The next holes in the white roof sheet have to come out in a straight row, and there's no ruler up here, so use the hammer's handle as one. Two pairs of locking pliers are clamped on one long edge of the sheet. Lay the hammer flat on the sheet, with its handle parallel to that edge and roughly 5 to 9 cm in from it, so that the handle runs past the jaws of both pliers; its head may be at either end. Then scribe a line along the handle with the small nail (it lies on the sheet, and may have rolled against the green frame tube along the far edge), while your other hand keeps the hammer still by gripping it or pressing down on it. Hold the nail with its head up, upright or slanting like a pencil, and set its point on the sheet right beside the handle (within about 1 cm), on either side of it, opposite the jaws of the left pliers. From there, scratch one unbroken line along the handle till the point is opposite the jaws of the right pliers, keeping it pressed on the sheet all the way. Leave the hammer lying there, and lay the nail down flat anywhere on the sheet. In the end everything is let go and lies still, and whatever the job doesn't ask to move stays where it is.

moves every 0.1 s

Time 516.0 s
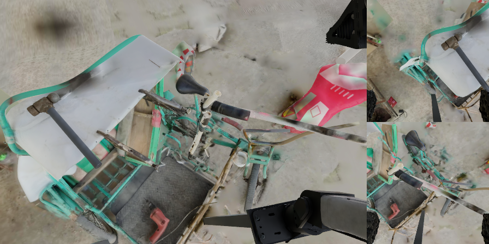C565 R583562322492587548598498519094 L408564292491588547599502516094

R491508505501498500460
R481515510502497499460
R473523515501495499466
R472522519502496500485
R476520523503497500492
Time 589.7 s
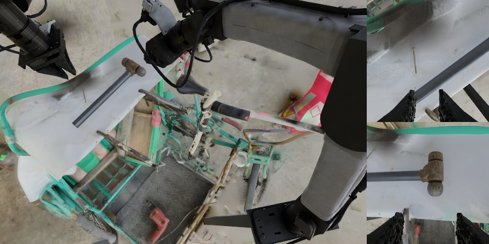C565 R496614350443579523557517580050 L445622337534594496590469531023

L499495497
L498494497
L498495497
L498495497
L499495497
L499495497
L498495497
L498495497
L498495497
L498495497
L498495497
L499494497
L499495498
L499495499
L498495500
L498495501
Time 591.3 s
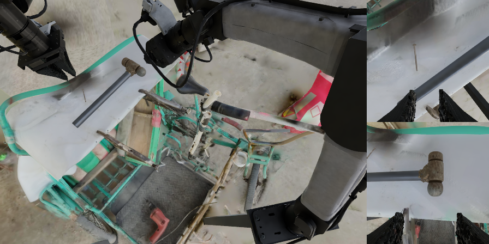C565 R496614350443579523557517580050 L445622336534594494590469531023

L498495501
L499495501
L499495501
L499495501
L498495501
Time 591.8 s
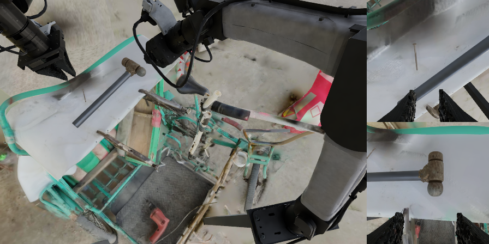C565 R496614350443579523557517580050 L445622336534594494590470531023

L498495502
L498495501
L498495502
L498496502
L499495502
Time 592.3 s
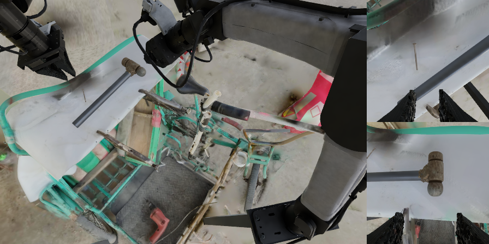C565 R496614350443579523557517580050 L445622336534594494590469531023

L499495502
done
